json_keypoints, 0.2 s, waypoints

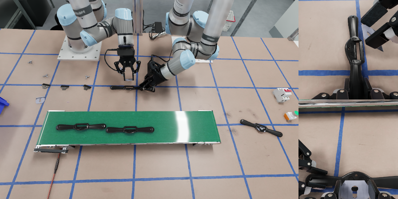R 306 -44 64, 61 6 -79, 3 -100 -5, 43. L 330 26 19, -1 -67 -74, -100 1 0, 24. Camera 808 13 706, -50 7 -86, 3 100 6
{"right": {"points": [232.5, -51.2, 159.0, 304.9, -13.1, 65.8, 307.0, -75.8, 62.9]}, "left": {"points": [330.3, 106.3, 107.6, 307.3, 26.0, 18.6, 351.8, 25.6, 18.6]}}

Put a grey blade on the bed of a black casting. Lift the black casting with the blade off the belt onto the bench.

{"right": {"points": [264.7, -63.9, 133.1, 336.5, -36.2, 40.3, 338.3, -58.8, 37.7]}, "left": {"points": [330.6, 105.5, 106.9, 319.8, 25.1, 17.9, 340.1, 24.9, 17.9]}}
